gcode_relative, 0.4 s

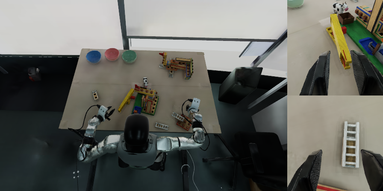R 322 -373 79, 66 -21 -72, -31 -95 0, 52. L 256 198 133, 79 -54 -30, -57 -82 1, 27. Camera -180 -18 1139, 48 0 -88, 4 -100 2

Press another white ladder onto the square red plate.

T1 G91 G1 X2.9 Y-9.3 Z-18.3 A0.4 B0.1 C-2.6 S53.6
T2 G91 G1 X0.0 Y0.0 Z0.0 A0.0 B0.0 C0.0 S28.2
